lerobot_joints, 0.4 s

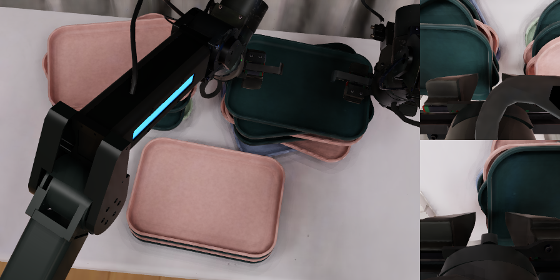R joints -6 123 87 -34 -3 8, 479 -281 98, 35 3 -94, 20 98 10, 39. L joints -32 150 132 -45 -4 -20, 525 -55 93, 41 -18 -90, 20 97 -10, 39. Camera 0 1 898, 44 -2 -90, 1 -100 3
{"right_j1.pos": -6.2, "right_j2.pos": 122.5, "right_j3.pos": 86.9, "right_j4.pos": -34.1, "right_j5.pos": -2.5, "right_j6.pos": 7.7, "right_grip.pos": 47, "left_j1.pos": -32.1, "left_j2.pos": 150.0, "left_j3.pos": 131.6, "left_j4.pos": -45.0, "left_j5.pos": -4.2, "left_j6.pos": -19.9, "left_grip.pos": 46}

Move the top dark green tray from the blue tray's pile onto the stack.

{"right_j1.pos": -6.2, "right_j2.pos": 122.8, "right_j3.pos": 86.9, "right_j4.pos": -34.1, "right_j5.pos": -2.5, "right_j6.pos": 7.7, "right_grip.pos": 42, "left_j1.pos": -32.1, "left_j2.pos": 150.0, "left_j3.pos": 131.6, "left_j4.pos": -45.0, "left_j5.pos": -4.2, "left_j6.pos": -19.9, "left_grip.pos": 41}
